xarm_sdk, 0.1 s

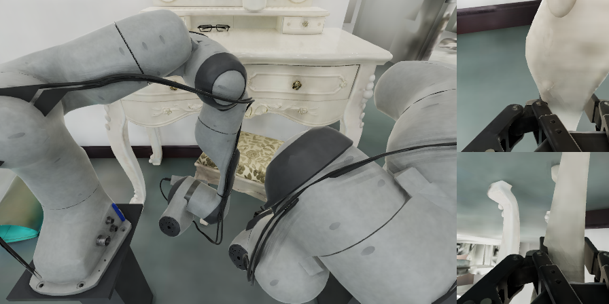R 203 -169 223, 73 -49 -48, 54 84 -3, 39. L 345 125 209, 85 -20 -48, -24 -97 0, 41. Camera -348 29 952, 79 -1 -61, -1 -100 0
right.set_servo_cartesian([203.4, -169.4, 223.4, -176.7, 61.4, 150.0])
right.set_gripper_position(378)
left.set_servo_cartesian([344.6, 124.5, 209.0, -179.5, -61.1, -14.1])
left.set_gripper_position(401)

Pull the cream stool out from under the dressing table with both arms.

right.set_servo_cartesian([163.0, -166.3, 239.0, -179.7, 63.5, 147.7])
right.set_gripper_position(0)
left.set_servo_cartesian([303.3, 134.4, 224.9, -179.5, -61.6, -12.7])
left.set_gripper_position(13)
